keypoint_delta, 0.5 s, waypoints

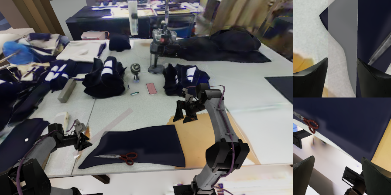R 188 610 386, -57 80 19, 82 53 22, 81. L -371 756 323, 67 59 46, 64 -14 -75, 49. Camera 853, 0 73 68, 100 1 0

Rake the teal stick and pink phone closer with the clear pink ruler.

R458572542460359458362429428 L558481595511480439593459389
